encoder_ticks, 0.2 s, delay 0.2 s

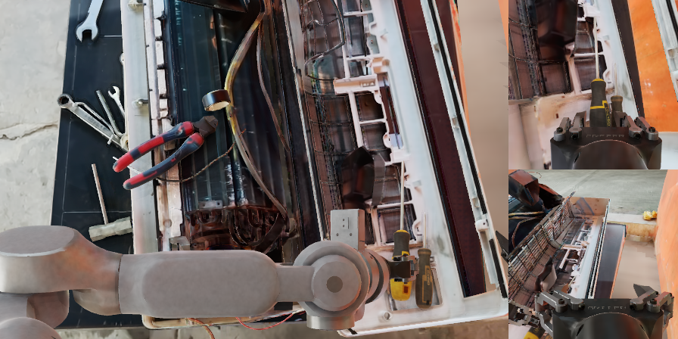R joints -121 73 71 135 21 -31 -37, 304 -338 221, 80 22 -56, 27 -96 0, 102. L joints 29 -71 59 -104 -115 -1 -57, 279 -193 48, 23 -50 -84, -11 -87 49, 45. Camera 92 46 1063, 33 0 -94, -1 -100 0
671,2876,2854,3584,2285,1693,1632,102,2377,1235,2722,860,736,2041,1395,45

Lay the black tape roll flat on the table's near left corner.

671,2876,2854,3584,2285,1693,1632,102,2364,1244,2709,818,719,2038,1357,46
